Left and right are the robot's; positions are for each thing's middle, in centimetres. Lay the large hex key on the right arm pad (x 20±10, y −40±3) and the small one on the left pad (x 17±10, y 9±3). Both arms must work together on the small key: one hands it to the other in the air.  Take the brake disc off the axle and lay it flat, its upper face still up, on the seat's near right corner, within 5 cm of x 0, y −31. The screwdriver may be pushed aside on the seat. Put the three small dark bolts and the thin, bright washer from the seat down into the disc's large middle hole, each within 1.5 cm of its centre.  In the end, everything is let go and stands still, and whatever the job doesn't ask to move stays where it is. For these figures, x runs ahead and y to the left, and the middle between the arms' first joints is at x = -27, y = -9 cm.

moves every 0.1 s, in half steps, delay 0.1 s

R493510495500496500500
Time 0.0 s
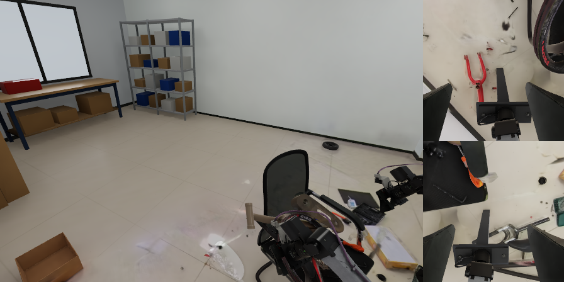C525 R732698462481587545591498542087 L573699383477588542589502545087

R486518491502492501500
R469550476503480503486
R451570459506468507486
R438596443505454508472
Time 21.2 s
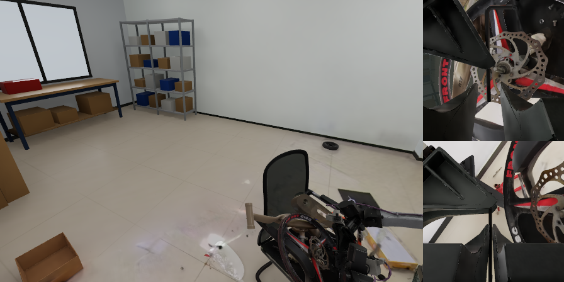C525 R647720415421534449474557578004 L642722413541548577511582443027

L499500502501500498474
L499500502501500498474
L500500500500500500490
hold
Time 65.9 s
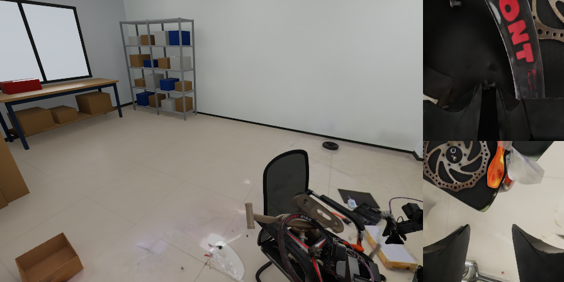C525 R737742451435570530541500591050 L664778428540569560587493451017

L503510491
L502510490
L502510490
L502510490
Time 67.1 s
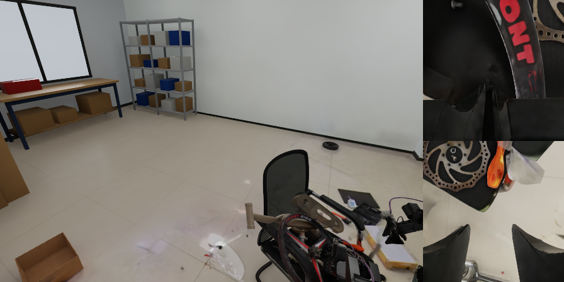C525 R737742451435570530541500591050 L663778428539569561587494451009

L504510489496504500492
L502482507503502497492
L499452525511500493492
L488426538514494492492
L476400549518490492492
L480384548515482493492
L487368553514476490492
L535342560522474487492
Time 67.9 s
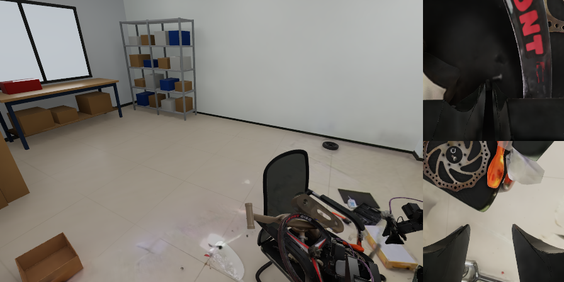C525 R737742451435570530541500591050 L660777427535573558589494454009

L576326565526474486492
L609356564525472490492
L623396560518472492492
L613438570515468495492
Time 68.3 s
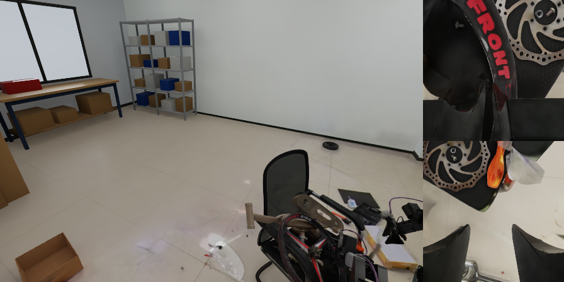C525 R737742451435570530541500591050 L672764431530572563592495462009

L601474572510466497492
L591484576512468496492
L589478582516470491492
L570472575517476489492
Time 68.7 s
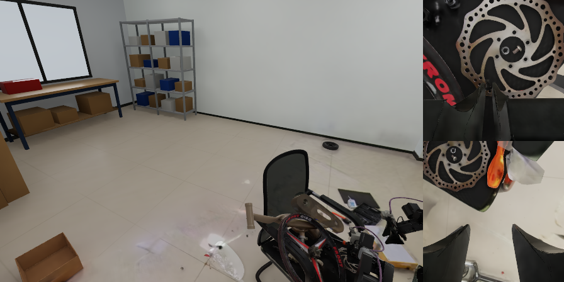C525 R737742451435570530541500591050 L690770438520574564596499472009

L556472568516478491492
L539468555516484491492
L535462549516488491492
L527456542517490489492
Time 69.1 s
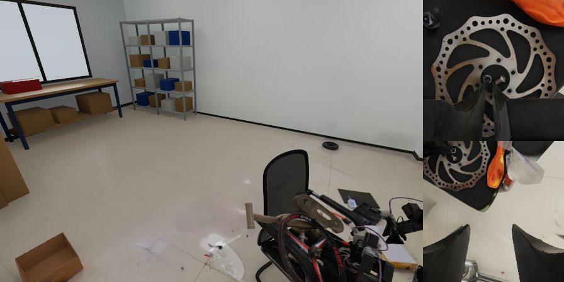C525 R737742451435570530541500591050 L697776444514574566598500479009

L523450541518492487492
L517452534516496491492
L516456532515500493492
L509470522510500495492
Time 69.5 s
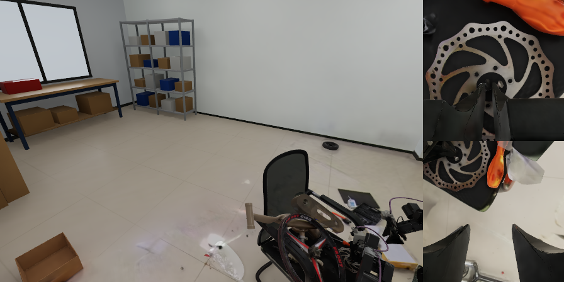C525 R737742451435570530541500591050 L699777446514572568598499481009

L500484513507500498492
L500484511
L498484510
L498484510
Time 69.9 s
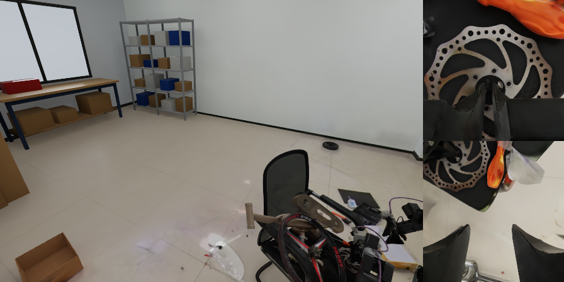C525 R737742451435570530541500591050 L699777446514571569598499481009

L498484510
L498484510
L498482510
L498484510
L499484508
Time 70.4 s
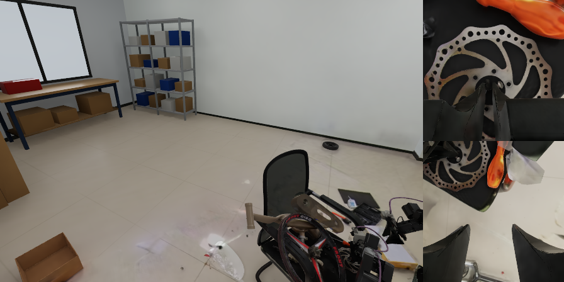C525 R737742451435570530541500591050 L699777446514571569598499481009

L499484508
L499486508
L500486506
L500486504
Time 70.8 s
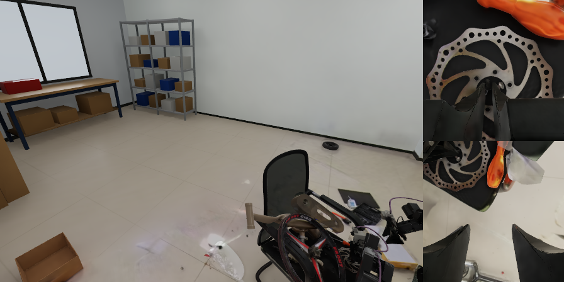C525 R737742451435570530541500591050 L699777447514571569598500480009

L500488504
L500488504
L501488503
L503488503
L503488503
L503488503
L503488503
L503490503
L503490503
L503490503
L503490503
L501490503
L504490501
L510446512509500493492
L520400522516498487492
L521394523516498487492
L518404520513498488492
L510442508507498494492
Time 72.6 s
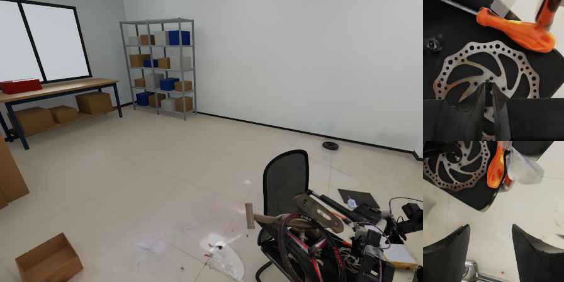C525 R737742451435570530541500591050 L701767449517566573598497481009

L501480498
L501492496
L503488499
L495538490492500505492
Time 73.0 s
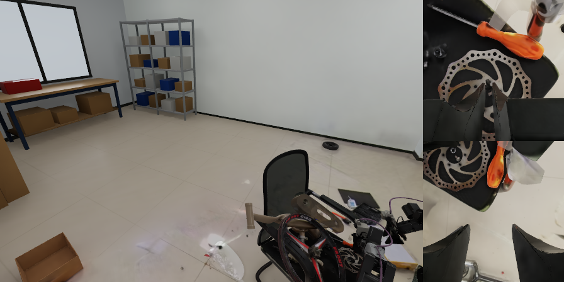C525 R737742451435570530541500591050 L702763450517565574598496481009

L490588481486500510492
L489586483488500510492
L489584483488500510492
L488582481486500510492
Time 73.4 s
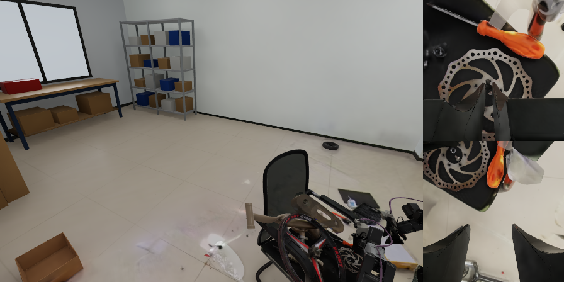C525 R737742451435570530541500591050 L702764450517565574598496481009

L488580481486500510492
L488578481486500510492
L490578481488500510492
L491568484488500508492
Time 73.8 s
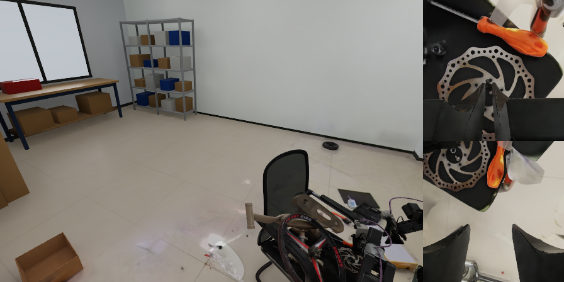C525 R737742451435570530541500591050 L701767449516567573598498481009

L495540490493500506492
L501510496
L504492500
L504490500
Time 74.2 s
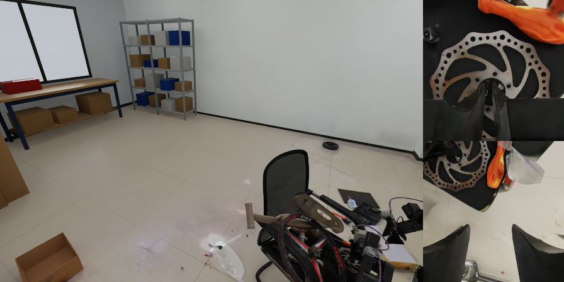C525 R737742451435570530541500591050 L699775447513571570598500481009

L504492500
L503492499
L502492501
L502492501
L499492502
L501492503
L501492503
L502492501
L502492501
L502492501
L501492503
L501492503
L501492503
L501494503
L501492503501500498514
L501494503501500498512
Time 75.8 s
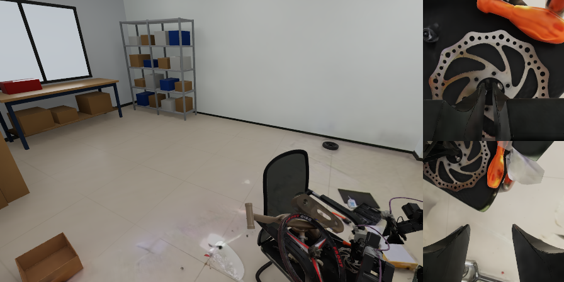C525 R737742451435570530541500591050 L700775447513570570598501481010

L501494503501500498509
L502494501
L501494503
L501494503
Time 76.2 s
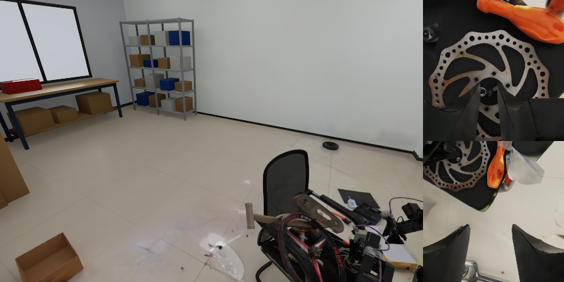C525 R737742451435570530541500591050 L700775447513570570598500481020

L508448512507500492500
L518404521516500487500
L521388518516504487500
L520384514513508488500
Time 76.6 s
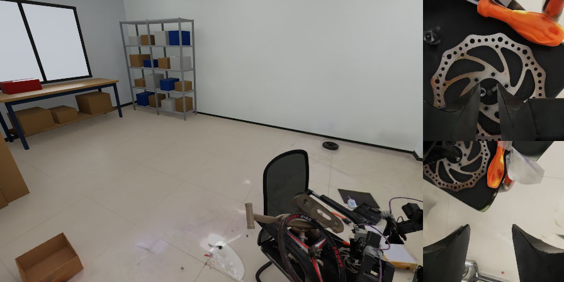C525 R737742451435570530541500591050 L700771448514569571598499481020

L503426503508512495500
L485472494506514502500
L462484475511522506500
L445484454514530507500
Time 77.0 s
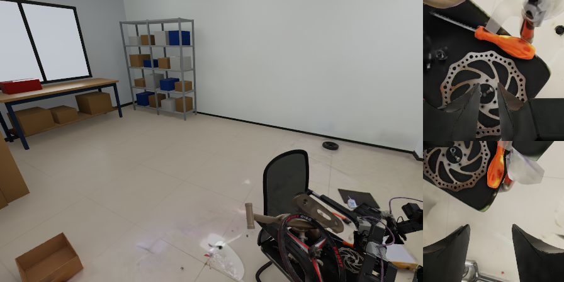C525 R737742451435570530541500591050 L702758449521562576597495477020

L418478446521534508500
L399470450524534505500
L380492460523534506500
L374516466522534510500
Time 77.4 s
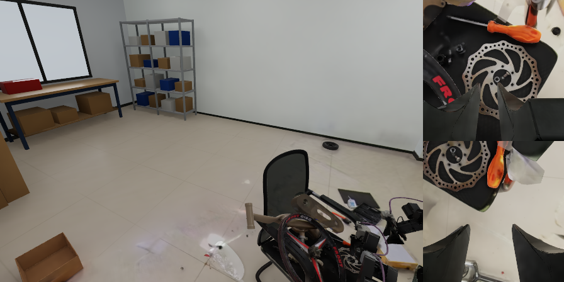C525 R737742451435570530541500591050 L689751442532550581594497465020

L382546480519532511500
L393562490517532513500
L420594502510530512500
L443620511504530512500
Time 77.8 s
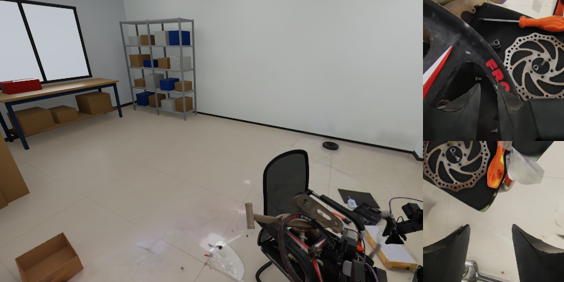C525 R737742451435570530541500591050 L668753442539537584590504457020

L481614523502526511500
L502608524500524511500
L516572519502520507500
L522544521504516506500
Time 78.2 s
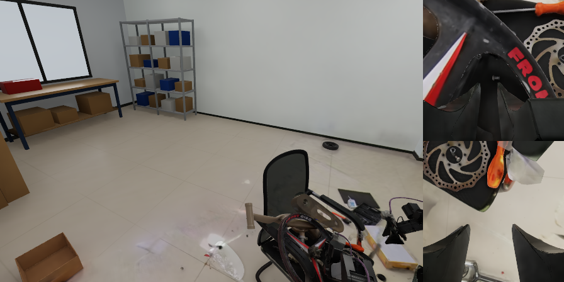C525 R737742451435570530541500591050 L664765448546533583586508449020

L518530521503512503500
L515530518503510503500
L518534509500510504500
L523536502499510504500
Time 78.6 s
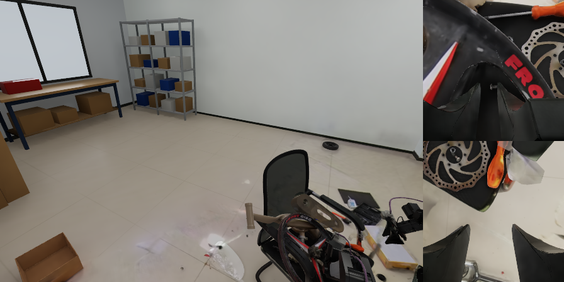C525 R737742451435570530541500591050 L666766451549530582584510447020

L518534503499508504500
L516532504499508504500
L516528504499508504500
L514526503499510504500
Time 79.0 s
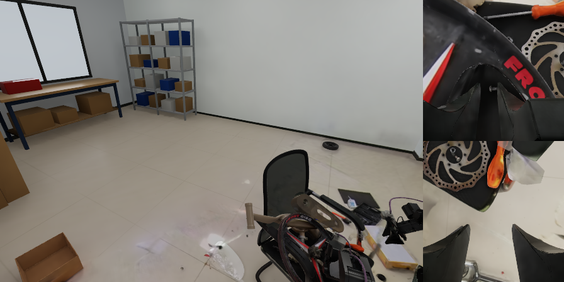C525 R737742451435570530541500591050 L667767451549530582584510446020

L505540493494504504500
L495556483488500504500
L495558483488500504500
L495556483488500504500
L495556483488500504500
L495556483490500505500
L496556482490502505500
L496556482490502505500
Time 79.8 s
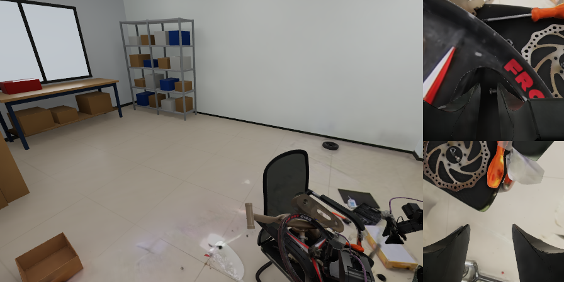C525 R737742451435570530541500591050 L667767452549530582584510446020

L496550482490502505500
L499528491494500504500
L501508498
hold
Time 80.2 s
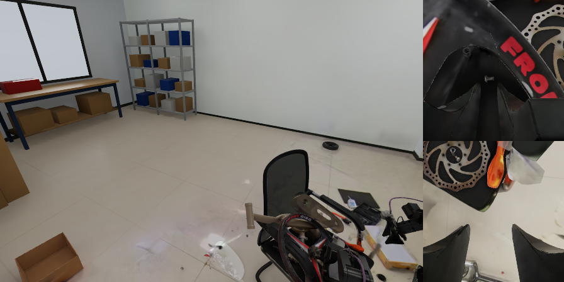C525 R737742451435570530541500591050 L666773449549534580583509445020

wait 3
L504490508503500499500
L506480517505500498500
L510486525505500498500
L512492532505500498500
L515496535505500498500
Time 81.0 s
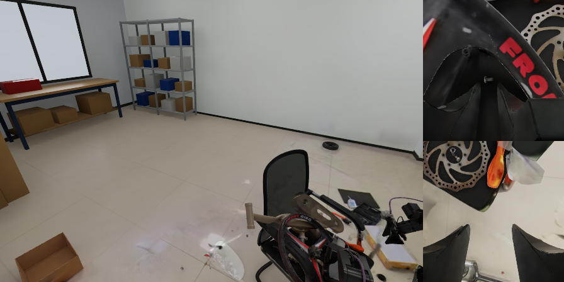C525 R737742451435570530541500591050 L667774450549534580583509445020

L513496533505500498500
L513492533507500498500
L512488530508500496500
L511484528508500496500
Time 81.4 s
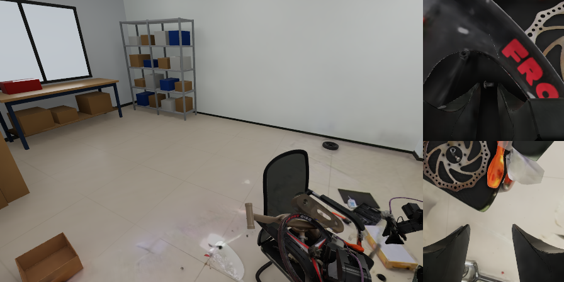C525 R737742451435570530541500591050 L668777452549535580583509445020

L509482527508500496500
L507480526508500496500
L505476525508500496500
L500490513503500499500
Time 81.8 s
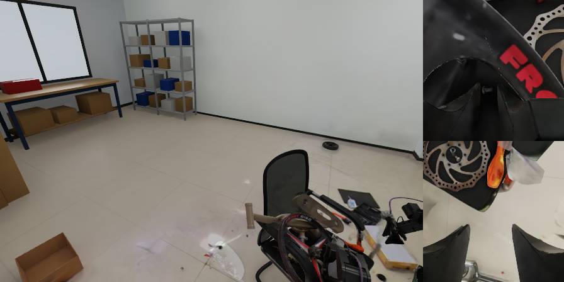C525 R737742451435570530541500591050 L669778453549534580583509445020

L495504502500500500500
L495504502
L495504502
L493504502
L493504502
L493504502
L495504502
L496504500
L498504499
L498504499
hold
L490502503497498501500
L480502508
L476504508498496499500
L471506510
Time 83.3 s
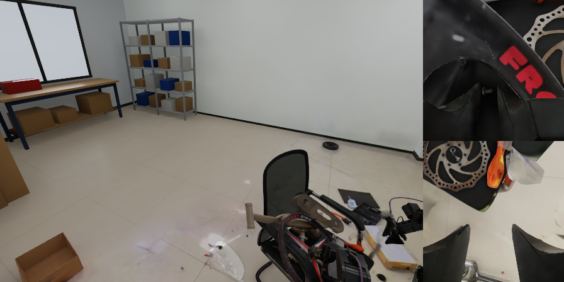C525 R737742451435570530541500591050 L669778454550534580583509445020

L468506512498494499500
L468506512497492501500
L483506506497494501500
L496506500497496501500
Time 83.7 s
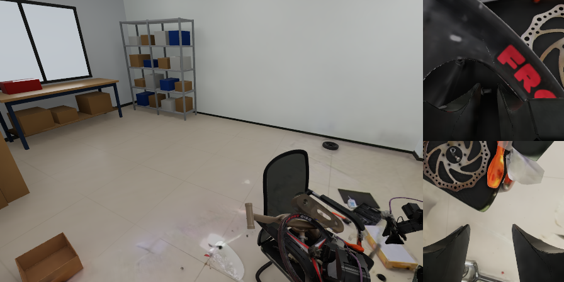C525 R737742451435570530541500591050 L669778453551533579582509443020

L496506500
L493504502
L493506502
L493506502
L493506502
L493506502
L493504502
L493504502
L493504502498496499494
L493504502498496499494
L495504502
L495504502
L495504502
